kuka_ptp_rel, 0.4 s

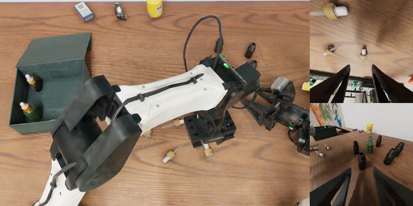R joints -21 122 29 56 -65 -32, 359 -222 42, 64 73 -25, 75 -66 -2, 51. L joints -53 125 98 -67 11 -70, 214 -90 66, -19 -5 -98, 30 -95 -1, 48. Camera 6 -4 711, 44 7 -90, 5 -100 -5

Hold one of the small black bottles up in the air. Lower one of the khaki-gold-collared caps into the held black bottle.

R: GRIP(51.4)
L: PTP_REL {A1 0.06, A2 0.27, A3 -0.69, A4 1.01, A5 -0.03, A6 0.20}
L: GRIP(48.3)
